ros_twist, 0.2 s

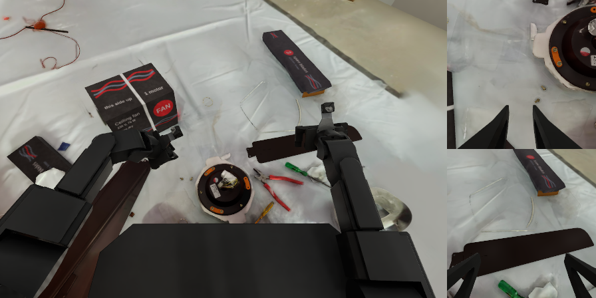R 598 -275 227, 82 -8 -56, 0 -99 14, 99. L 538 187 166, 32 -41 -86, -89 -45 -11, 28. Base. Camera 217 26 752, 50 -1 -87, 0 -100 1

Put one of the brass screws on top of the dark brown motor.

right_twist: {linear: {x: 0.000, y: 0.000, z: 0.000}, angular: {x: 0.00, y: 0.00, z: 0.00}}
right_gripper: {position: 0.099}
left_twist: {linear: {x: -0.046, y: -0.048, z: -0.041}, angular: {x: 0.11, y: 0.30, z: -0.66}}
left_gripper: {position: 0.028}
cmd_vel: {linear: {x: 0.000, y: 0.000}, angular: {z: 0.00}}
